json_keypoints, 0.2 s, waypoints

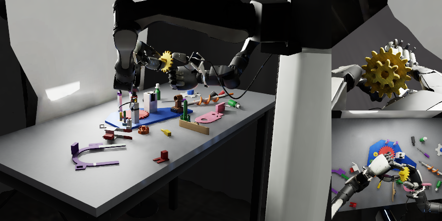R 395 15 226, 31 76 57, 86 4 -51, 74, tips -9 -121 81, -8 -21 89, -23 -74 14, -41 -74 7, -58 -73 -5. L 403 37 238, -32 -94 -12, 83 -34 45, 30, tips 13 -99 78, 13 -44 78, 18 -72 14, 35 -73 4, 53 -71 -3. Camera -527 1046 492, 64 -71 -31, -74 -67 0
{"right": {"points": [358.2, -75.7, 157.1, 355.0, 13.6, 250.0, 435.8, 17.1, 201.7], "thumb": [-9.0, -120.7, 80.8], "index": [-7.9, -21.2, 88.7], "middle": [-23.1, -74.3, 14.5], "ring": [-40.8, -74.2, 7.4], "little": [-58.0, -72.7, -4.9]}, "left": {"points": [442.0, 150.1, 251.6, 423.9, 28.9, 248.9, 382.6, 45.8, 226.6], "thumb": [12.8, -99.0, 78.1], "index": [13.0, -44.3, 77.9], "middle": [18.3, -72.4, 14.1], "ring": [35.2, -72.8, 4.2], "little": [52.6, -71.4, -3.1]}}

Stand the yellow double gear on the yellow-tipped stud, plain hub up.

{"right": {"points": [358.9, -76.4, 158.0, 374.3, 14.4, 238.7, 416.9, 16.2, 213.4], "thumb": [-9.0, -120.9, 80.8], "index": [-7.9, -21.0, 88.7]}, "left": {"points": [441.1, 146.3, 250.7, 410.8, 30.1, 242.3, 394.2, 36.8, 233.4], "thumb": [13.6, -94.5, 77.0], "index": [13.4, -47.7, 76.8]}}
